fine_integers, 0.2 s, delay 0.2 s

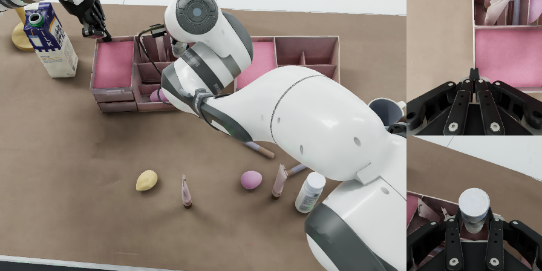R 700 156 163, 64 26 -72, 39 -92 2, 38. L 702 346 114, 3 -26 -97, -99 -12 0, 3. Camera -5 -3 863, 50 8 -86, 9 -99 -4
70029,15601,16305,-27419,-5671,-11088,3816,70187,34550,11406,22121,-19530,2936,293

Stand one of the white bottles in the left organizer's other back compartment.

70059,15931,11240,-27143,-5587,-11231,20,70209,34585,11424,22106,-19534,2931,12
